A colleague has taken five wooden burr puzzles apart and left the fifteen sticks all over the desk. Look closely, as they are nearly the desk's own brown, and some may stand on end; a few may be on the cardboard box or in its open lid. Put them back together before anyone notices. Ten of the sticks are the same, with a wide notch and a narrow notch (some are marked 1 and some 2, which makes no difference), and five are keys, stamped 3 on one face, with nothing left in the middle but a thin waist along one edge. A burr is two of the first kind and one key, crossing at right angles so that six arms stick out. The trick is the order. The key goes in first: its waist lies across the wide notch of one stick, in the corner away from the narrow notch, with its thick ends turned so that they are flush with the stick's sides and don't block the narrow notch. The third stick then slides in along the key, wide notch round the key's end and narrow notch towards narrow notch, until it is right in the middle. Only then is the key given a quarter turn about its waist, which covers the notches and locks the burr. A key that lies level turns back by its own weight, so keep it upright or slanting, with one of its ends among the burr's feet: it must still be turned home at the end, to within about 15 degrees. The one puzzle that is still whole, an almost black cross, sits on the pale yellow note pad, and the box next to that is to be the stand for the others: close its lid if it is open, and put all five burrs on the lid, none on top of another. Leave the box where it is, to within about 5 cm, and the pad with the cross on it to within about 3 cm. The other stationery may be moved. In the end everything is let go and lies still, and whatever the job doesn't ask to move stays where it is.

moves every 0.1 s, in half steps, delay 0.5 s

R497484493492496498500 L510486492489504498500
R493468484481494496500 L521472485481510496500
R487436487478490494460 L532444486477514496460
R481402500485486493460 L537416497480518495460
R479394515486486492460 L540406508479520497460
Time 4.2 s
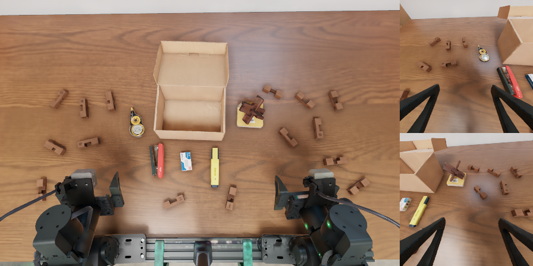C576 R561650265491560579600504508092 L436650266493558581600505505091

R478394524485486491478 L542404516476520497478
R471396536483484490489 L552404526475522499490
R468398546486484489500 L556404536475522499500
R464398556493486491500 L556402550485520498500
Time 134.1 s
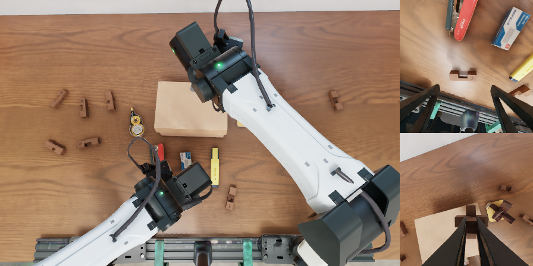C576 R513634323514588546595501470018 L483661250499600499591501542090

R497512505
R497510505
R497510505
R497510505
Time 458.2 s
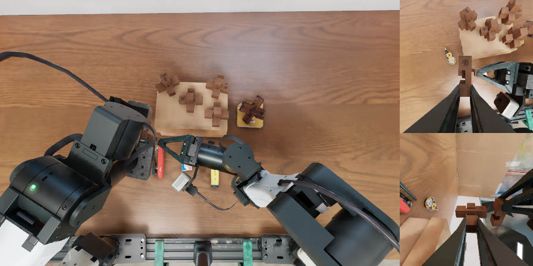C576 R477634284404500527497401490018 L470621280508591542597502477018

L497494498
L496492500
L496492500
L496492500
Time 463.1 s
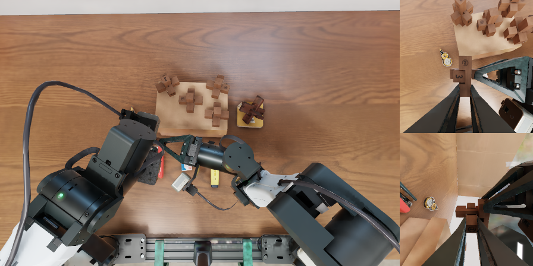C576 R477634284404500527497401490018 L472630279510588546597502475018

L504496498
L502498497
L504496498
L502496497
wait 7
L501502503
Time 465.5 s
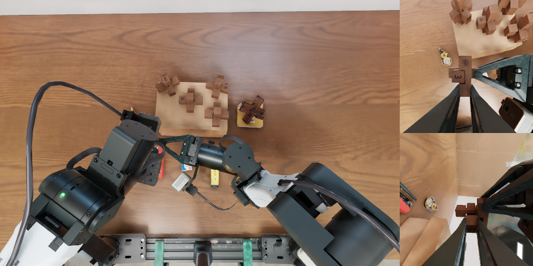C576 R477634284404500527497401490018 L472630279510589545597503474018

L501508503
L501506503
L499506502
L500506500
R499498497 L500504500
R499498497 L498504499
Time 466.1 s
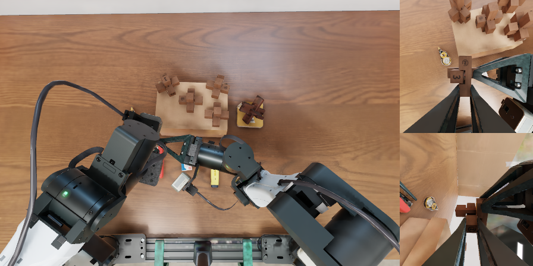C576 R477634285404500527497401490018 L472631279509589545597503474018

R499498497 L498504499
R499498497 L498504499
R499498497 L498504499
R499496497
hold
L496500500
R500496500 L493496503
R500496500 L493494503
R500496500 L496496502
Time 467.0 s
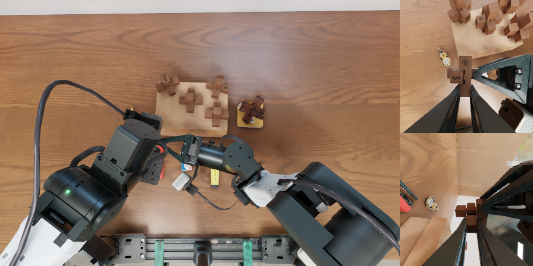C576 R477635285404501528497400491018 L472631279509589545597503474018

R498496499 L496496502
R498496499 L496494502
R500496500 L495494501
L496494502
L496494502
L496494502
R500496500 L498494503
L501492503
L502486504507500497490
L502486504507500497490
L502486504507500497490
L502488504507500497490
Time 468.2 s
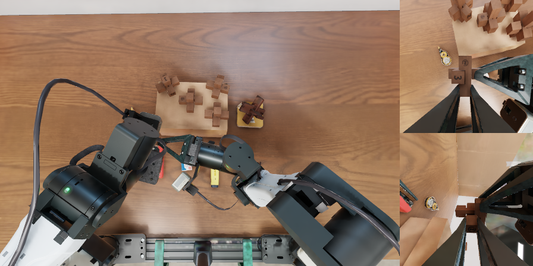C576 R477635284404500526497401490018 L471632279508590543597503474018

L502490504
L502494504
L502496504
hold
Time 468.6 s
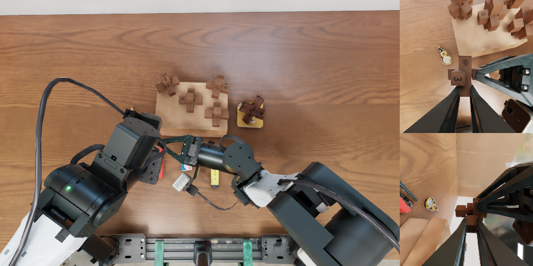C576 R477634284404500526497401490018 L471632279508590543597503474018

hold
hold
hold
hold
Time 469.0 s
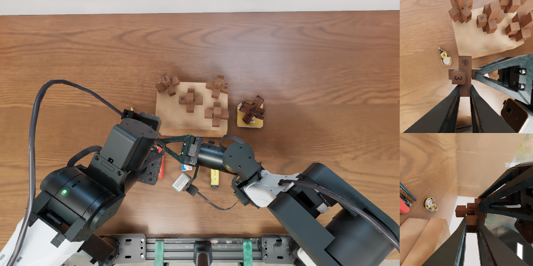C576 R477634284404500526498401490018 L472631279509589544597503474018

L504500498
L508500498
L507506500497500501490
L505514499495500501490
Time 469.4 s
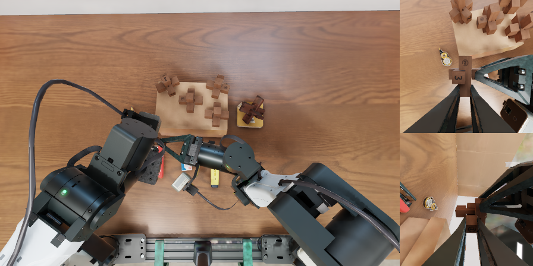C576 R477634285404500527497401490018 L472631279509589545597503474018

L504520500491500504490
L504524500490500505490
L504524500490500505490
L505522499491498504490
L504518498492498502490
L504516498492500502490
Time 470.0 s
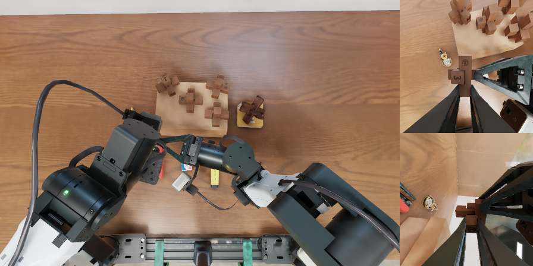C576 R477634285404500527497401490018 L472631280508589545596504474018

L503516495492500502490
L503516495492500502490
L503516495493500500490
L503516495493500500490
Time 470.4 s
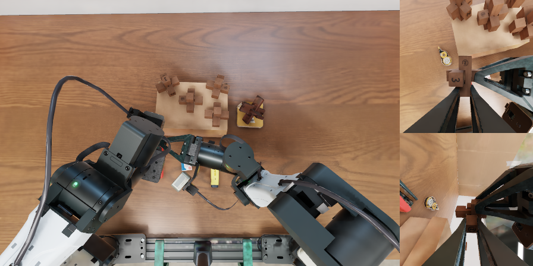C576 R477635285404501528497400491018 L472633280506590543596506474018

R499498497 L501516494493500500490
R499496497 L501514494493500500490
R499494497 L501512494493500500490
R499494497 L501510494
R499494497 L500510493
R499494497 L500510493
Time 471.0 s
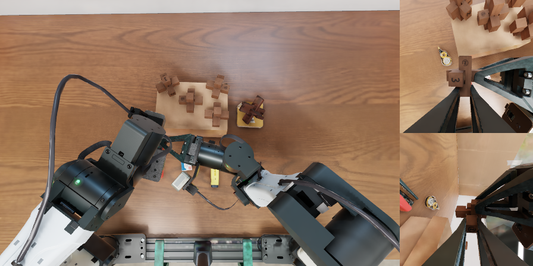C576 R477635285404501528496400491018 L472634280506590542596506474018

R499494497 L500508493
R499494497 L500508493
R499494497 L500506493
R499494497 L500506493
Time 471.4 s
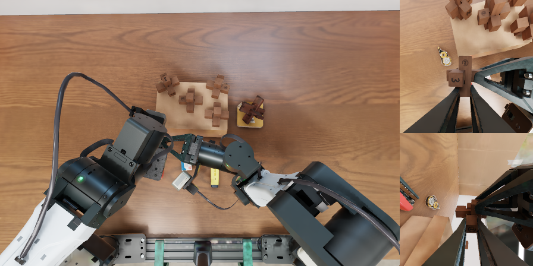C576 R478635285404501528496400491018 L473634281506591542596506474018

R499494497 L500506496
R499494497 L500506496
R499494497 L500506496
R499496497 L500504496
R499494497 L500504496
R499496497 L500504496
R499496497 L500504496
R499496497 L500504496
R499496497 L500504496
R499496497 L499500495500500500490
R499496497 L499496495
R499496497 L499498495
L499500495
L498500496
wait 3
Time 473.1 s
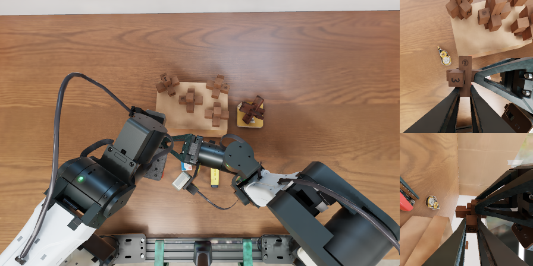C576 R478635285404501528496400491018 L473634281506591541597505475018

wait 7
L497500493
L496500491
L498504492
L497510493498502503490
L497516493495502504490
L497520493494502506490
L499520495494502506490
L499522495491502507490
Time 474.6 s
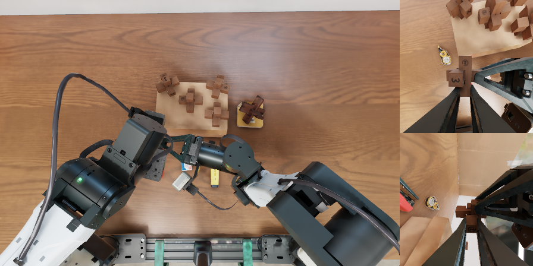C576 R477635285404501528497400491018 L472633280506591542597505475018

L497520493494502506490
R498496503 L496518495494502506490
R498494503 L497516493495502504490
R499494502 L497516493495502504490
R499494502 L496516495495500504490
R499494502 L496516495495500504490
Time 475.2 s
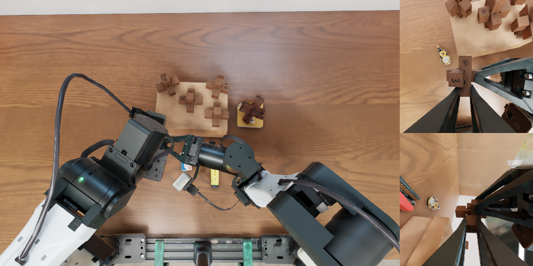C576 R478636285404502528496400492018 L473634280505591541597506475018

R499496502 L497516493495502504490
R499496502 L497516493495502504490
R499496502 L496516495495502504490
R499496502 L497516493495502504490
R499496502 L495516492495500504490
R499496502 L497516493495502504490
R499496502 L496516495495502504490
R499496502 L497510493496502502490
R499496502 L497504493499500502490
R499496502 L499500495
R499496502 L499498495500500500490
R498496503 L499500495
R498496503 L498502496
R498498503 L498504496
R498498503 L498504496
L498504496
L499504495
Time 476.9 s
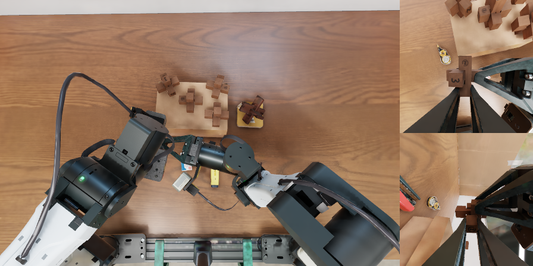C576 R478635285404501528496400491018 L473634280505591541597505476018

L500504496
L500506496
L500504496
L500504496
L500504496
L501504494
L500504496
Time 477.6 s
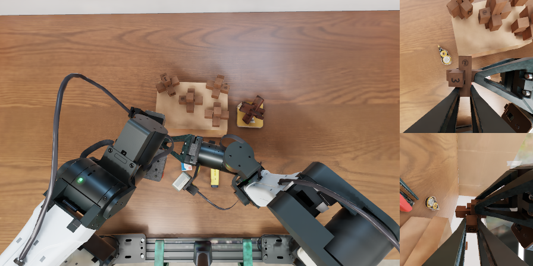C576 R477635285404501527497400491018 L472633280505591541597506476018

L500508496
L500512496495502501490
L501516494493502503490
L500518496492502505490
L500522496491502504490
L501526494490502505490
L501526491490502505490
L499526490490502505490
R499500495 L497526489491502504490
R499500495 L498524487491504504490
R499500495 L498526487491504504490
R499500495 L498526487491502504490
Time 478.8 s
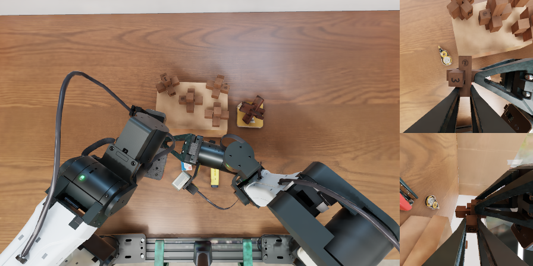C576 R478635286404501529496400491018 L473634281504591541597506476018

R499500495 L498526487491502504490
R500500496 L498526487491502504490
R499500495 L498526487491504504490
R499500495 L498526487491504504490
R500500496 L498526487491504504490
R500500496 L498526487491502504490
R500500496 L498524487491502504490
R500500496 L501516491493502503490
L500506496497502501490
L502502497
L503496499500502500490
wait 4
L503504499
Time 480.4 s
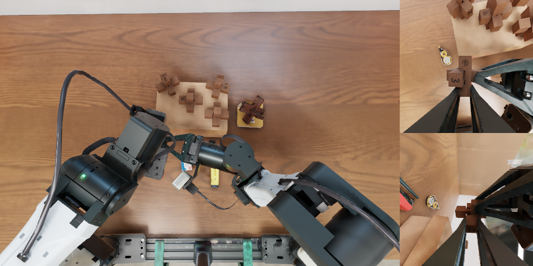C576 R478635285404501528496400491018 L473633281504591541597506476018

L502508501498500503490
L503512499495500504490
L502516501495502504490
L502520501494502506490
L501524498492502505490
L501524498492502505490
L499522497492502505490
L499520497494502506490
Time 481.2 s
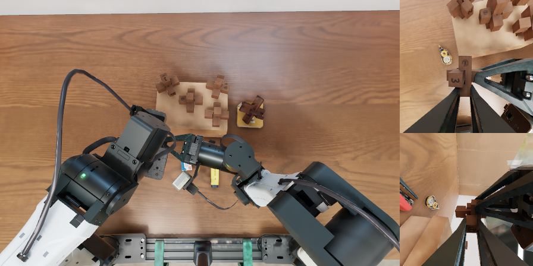C576 R478635285404501528496400491018 L473633281503591540597507476018

L499520497494502506490
L499520497493502503490
L499520497495502504490
L499520497495502504490
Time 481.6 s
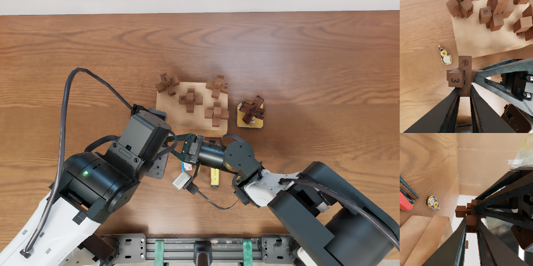C576 R478635286404501528496400492018 L473634281503592540597507476018

L499520497492502505490
L499522497492502505490
L499520497495502504490
L499520497495502504490
L499520497495502504490
L498520496495502504490
L499514495
L499506495499500502490
L499502495
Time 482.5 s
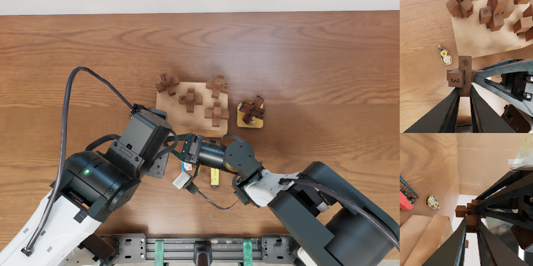C576 R478635286404501529496400492018 L473634281503592539597507476018

L498498496500500500490
hold
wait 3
L498506499
L500510500496502502490
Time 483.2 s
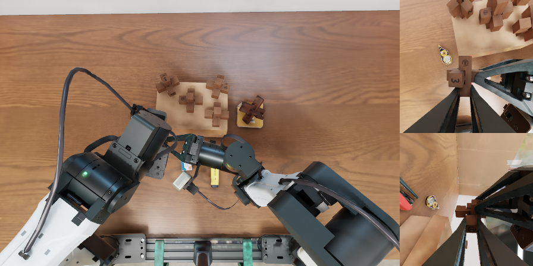C576 R478635285404501528497400491018 L473633281503592540597507477018

L500516500495502504490
L500518500494502506490
L500522500492502505490
L500524500491502507490
L498522499494502506490
L498520499494502506490
R498496499 L498518499495502504490
R498496499 L498518499495502504490
R498496499 L499518497495502504490
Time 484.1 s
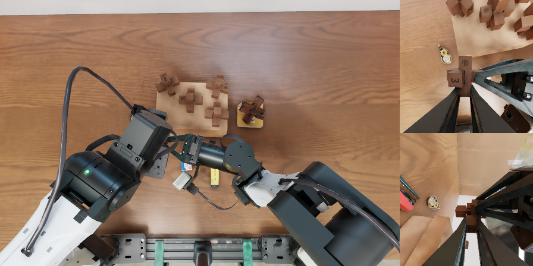C576 R478636285404502528496400492018 L473634281502592538597507477018

L499518497495502504490
L498518499495502504490
L498518499495502504490
L499518497495502504490
L498518499495502504490
L498518499495502504490
L498518499495502504490
L498518499495502504490
L498512496
L499504495499502502490
L499502495
L499500495500500500490
R501504503 L500504496
R501504503 L501504498
R501504505 L501506498
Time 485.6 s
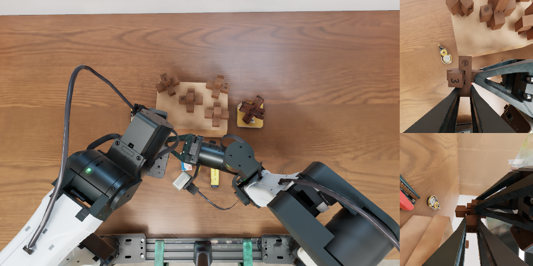C576 R478635285404501529496400491018 L473634281502592538597508477018

R502504504 L501506498
R502504504 L501504498
R500502504 L501506498
R501502503 L501506498
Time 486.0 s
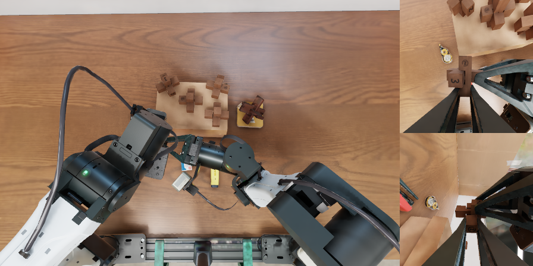C576 R477635285404501528497400491018 L473633280502592538597507477018

R501502503 L501506498
R501502503 L501506498
R501502503 L501506498
R501502503 L501506498
R501502503 L501506498
R501502503 L501506498
R501502503 L501510498
R501502503 L501514498496502502490
R501502503 L501518498495502504490
L501520498494502506490
L501522498494502506490
R501498503 L501524498492502505490
R501496503 L501520498494502506490
R501494503 L501520498494502506490
R499496502 L501520498494502506490
R499496502 L499520497495502504490
R499496502 L499520497495502504490
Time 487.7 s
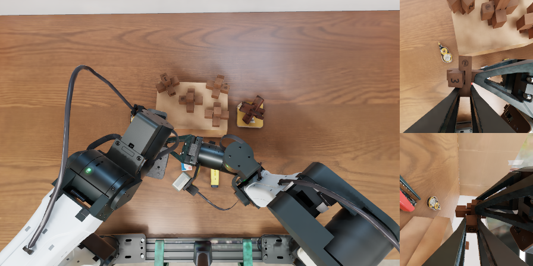C576 R478636285404502528496400492018 L473634280501593537597508477018

R498496499 L500520496493502503490
R498496499 L500520496493502503490
R499496502 L499520497493502503490
L499520497493502503490
